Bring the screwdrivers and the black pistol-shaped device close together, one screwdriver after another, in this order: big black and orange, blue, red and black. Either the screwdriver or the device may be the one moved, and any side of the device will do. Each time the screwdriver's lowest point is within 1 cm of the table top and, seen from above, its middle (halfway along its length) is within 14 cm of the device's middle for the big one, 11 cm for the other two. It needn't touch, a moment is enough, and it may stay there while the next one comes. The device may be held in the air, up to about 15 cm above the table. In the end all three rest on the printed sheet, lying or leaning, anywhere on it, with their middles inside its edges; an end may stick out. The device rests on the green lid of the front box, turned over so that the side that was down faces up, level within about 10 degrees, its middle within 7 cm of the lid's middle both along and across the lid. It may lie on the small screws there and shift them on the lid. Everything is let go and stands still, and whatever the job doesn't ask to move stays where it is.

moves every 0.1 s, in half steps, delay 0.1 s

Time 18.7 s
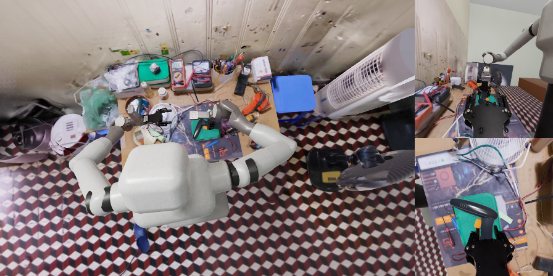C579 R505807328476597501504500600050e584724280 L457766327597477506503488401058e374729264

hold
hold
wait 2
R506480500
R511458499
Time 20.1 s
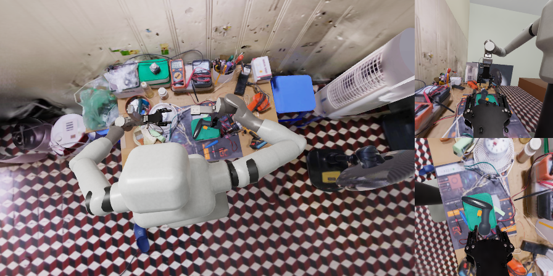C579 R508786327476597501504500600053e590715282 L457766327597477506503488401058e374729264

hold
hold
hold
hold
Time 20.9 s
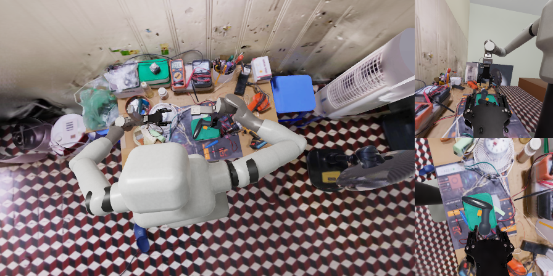C579 R508786327476597501504500600053e590715281 L457766327597477506503488401058e374729264

hold
hold
hold
hold
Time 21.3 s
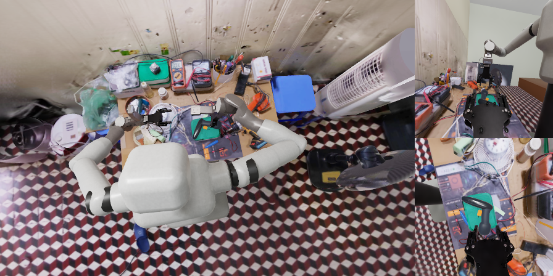C579 R508786327476597501504500600053e590715281 L457766327597477506503488401058e374729264

done
